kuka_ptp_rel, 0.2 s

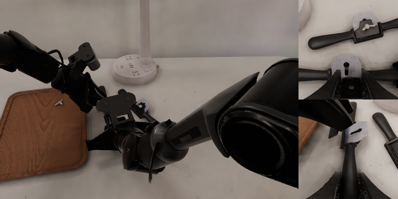R joints 40 131 -72 46 -30 -28, 432 55 12, 79 31 -53, 37 -93 -1, 22. L joints -8 133 -94 -52 45 95, 500 96 50, 25 -63 -74, -93 -36 -1, 22. Camera -5 -20 468, 77 -1 -64, -1 -100 0

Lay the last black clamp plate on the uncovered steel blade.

R: GRIP(18.2)
L: PTP_REL {A1 -0.73, A2 1.61, A3 -3.38, A4 1.11, A5 0.05, A6 -2.02}
L: GRIP(19.1)
